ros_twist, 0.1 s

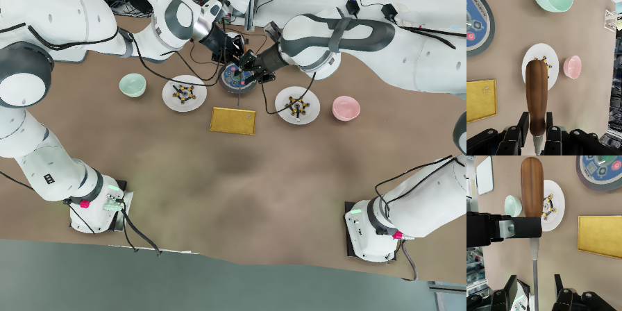R 379 5 322, -2 71 -70, 1 -70 -71, 49. L 449 14 320, 1 -70 -71, 1 -71 70, 24. Camera -230 -12 1044, 40 3 -92, 9 -100 1

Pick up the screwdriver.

right_twist: {linear: {x: 0.000, y: 0.000, z: 0.000}, angular: {x: 0.00, y: 0.00, z: 0.00}}
right_gripper: {position: 0.048}
left_twist: {linear: {x: 0.000, y: 0.000, z: 0.000}, angular: {x: 0.00, y: 0.00, z: 0.00}}
left_gripper: {position: 0.000}
